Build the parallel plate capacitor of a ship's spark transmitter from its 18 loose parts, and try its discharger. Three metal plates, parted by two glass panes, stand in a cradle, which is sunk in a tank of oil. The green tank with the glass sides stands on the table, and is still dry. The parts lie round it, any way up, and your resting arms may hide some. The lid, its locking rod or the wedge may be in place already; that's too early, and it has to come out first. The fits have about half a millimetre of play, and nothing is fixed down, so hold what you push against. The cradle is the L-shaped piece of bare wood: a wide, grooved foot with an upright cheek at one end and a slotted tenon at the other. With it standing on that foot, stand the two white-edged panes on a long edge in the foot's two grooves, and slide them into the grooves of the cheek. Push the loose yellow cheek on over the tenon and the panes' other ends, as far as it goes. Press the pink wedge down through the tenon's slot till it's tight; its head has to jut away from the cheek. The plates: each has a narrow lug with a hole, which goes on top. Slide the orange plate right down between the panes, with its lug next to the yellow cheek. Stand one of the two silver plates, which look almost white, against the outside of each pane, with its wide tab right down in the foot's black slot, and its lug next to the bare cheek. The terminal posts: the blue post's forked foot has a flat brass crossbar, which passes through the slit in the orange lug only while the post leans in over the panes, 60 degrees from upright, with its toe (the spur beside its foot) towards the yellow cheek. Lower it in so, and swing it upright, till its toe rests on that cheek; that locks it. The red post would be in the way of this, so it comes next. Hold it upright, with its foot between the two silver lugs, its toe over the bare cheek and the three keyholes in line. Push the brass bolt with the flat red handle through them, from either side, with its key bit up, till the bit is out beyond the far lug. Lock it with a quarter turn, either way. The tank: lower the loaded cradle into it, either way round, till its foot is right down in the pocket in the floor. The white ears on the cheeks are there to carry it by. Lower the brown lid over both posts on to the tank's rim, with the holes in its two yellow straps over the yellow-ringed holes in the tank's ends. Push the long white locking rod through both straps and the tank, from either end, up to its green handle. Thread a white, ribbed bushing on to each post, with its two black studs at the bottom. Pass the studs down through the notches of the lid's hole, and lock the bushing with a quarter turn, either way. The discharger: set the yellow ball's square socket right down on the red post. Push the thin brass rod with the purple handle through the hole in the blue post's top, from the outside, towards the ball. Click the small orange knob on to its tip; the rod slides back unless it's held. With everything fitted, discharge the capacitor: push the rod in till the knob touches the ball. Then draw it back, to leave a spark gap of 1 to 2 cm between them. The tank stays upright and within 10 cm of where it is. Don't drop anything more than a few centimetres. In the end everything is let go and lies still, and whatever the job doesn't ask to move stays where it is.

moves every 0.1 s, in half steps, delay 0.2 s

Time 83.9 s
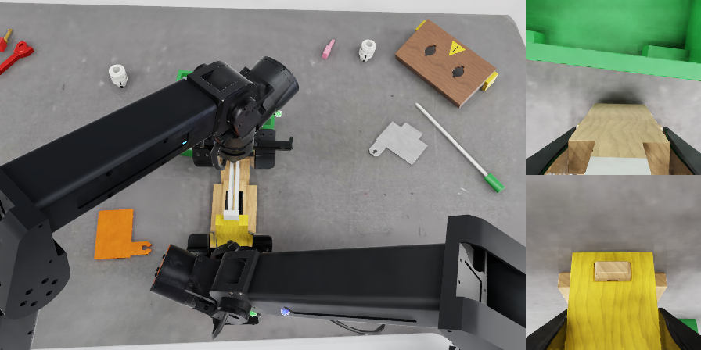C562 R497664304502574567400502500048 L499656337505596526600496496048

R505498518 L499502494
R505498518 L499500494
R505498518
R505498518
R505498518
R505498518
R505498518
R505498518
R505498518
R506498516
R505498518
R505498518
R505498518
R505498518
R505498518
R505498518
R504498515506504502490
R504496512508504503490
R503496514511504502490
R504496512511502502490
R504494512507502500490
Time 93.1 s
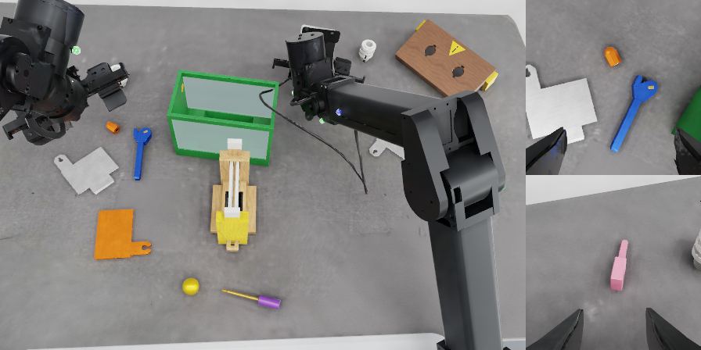C562 R536661398523551583597499474035 L445636345502589546588477541062

hold
hold
hold
hold
hold
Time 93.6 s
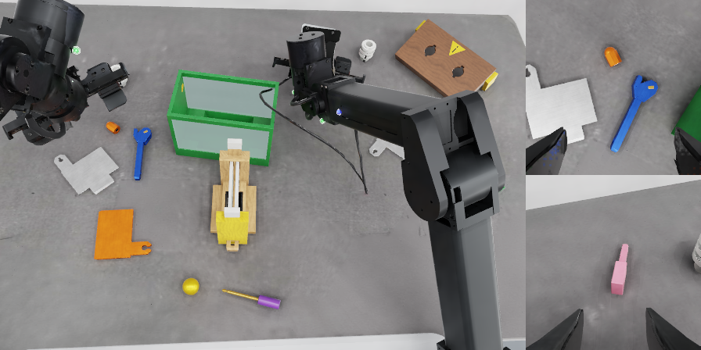C562 R536661399522550584597500474035 L445636345502589546588477541062

hold
R505508513
R509516526
R516522537499498502500
R514522539
R512520535
R505516521500496500500
R501514516
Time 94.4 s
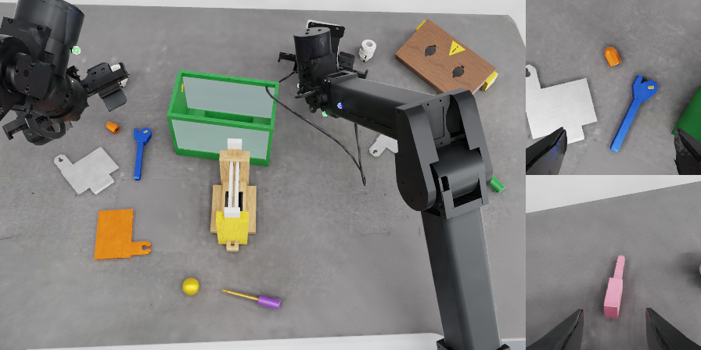C562 R541665407523549584596500473035 L445636345502589546588477541062

R498510518
R498508518
R500508514
R501508513
R502508511
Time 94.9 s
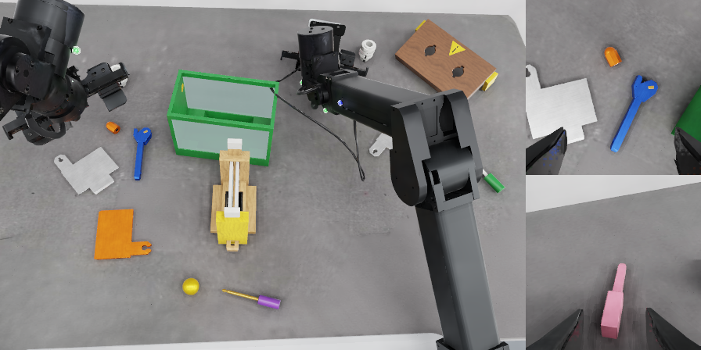C562 R541668411522549585597500475035 L445636345502589546588477541062

R501510513
R499510512
R499508504497496501466
R497504501497496501466
R496502499497498501481
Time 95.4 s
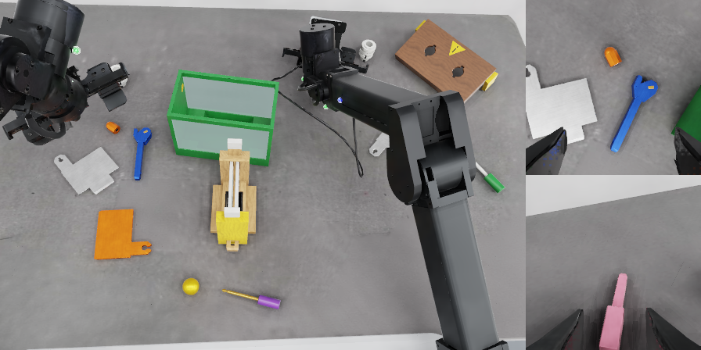C562 R542670413522549584597500475020 L445636345502589546588477541062

R497502498497498501492
R497502498499498502492
R496502499499498502492
hold
hold
